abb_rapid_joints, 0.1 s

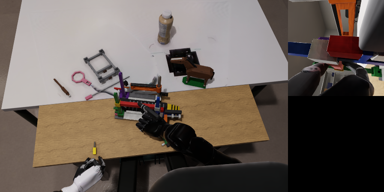R joints -34 -9 40 -15 118 -13 -70, 454 59 122, 76 63 18, 16 10 -98, 22, tips -1 93 171, -1 137 178, -14 100 120, -32 100 120, -50 102 118. L joints 11 56 -30 -26 134 -3 18, 289 242 20, 86 4 -51, 5 -100 0, 32, tips -1 97 165, -5 145 174, 7 102 116, 26 106 115, 44 111 111. Camera 117 64 872, 44 -3 -90, -8 -100 0
T_ROB_R: MoveAbsJ [-33.8,-9.1,40.3,-14.7,118.1,-12.6,-70.3], vmax, fine, tool0;
T_ROB_R: g_MoveTo 21.9;
T_ROB_R: Set_thumb [-0.6,93.4,170.7];
T_ROB_R: Set_index [-1.3,137.3,178.1];
T_ROB_R: Set_middle [-14.3,100.1,119.8];
T_ROB_R: Set_ring [-32.0,99.9,119.6];
T_ROB_R: Set_little [-50.3,102.4,118.4];
T_ROB_L: MoveAbsJ [10.9,56.2,-29.8,-26.4,133.7,-3.2,18.2], vmax, fine, tool0;
T_ROB_L: g_MoveTo 32.0;
T_ROB_L: Set_thumb [-1.4,97.0,165.2];
T_ROB_L: Set_index [-4.8,145.2,174.3];
T_ROB_L: Set_middle [7.3,102.1,116.0];
T_ROB_L: Set_ring [26.2,106.3,114.8];
T_ROB_L: Set_little [44.2,110.9,111.4];

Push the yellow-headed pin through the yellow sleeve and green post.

T_ROB_R: g_MoveTo 0.0;
T_ROB_R: Set_thumb [-0.6,93.2,170.8];
T_ROB_R: Set_ring [-32.0,100.0,119.4];
T_ROB_L: MoveAbsJ [9.4,55.8,-29.9,-25.2,133.4,-3.5,18.8], vmax, fine, tool0;
T_ROB_L: g_MoveTo 29.4;
T_ROB_L: Set_thumb [-1.4,96.9,165.2];
T_ROB_L: Set_index [-4.8,145.4,174.4];
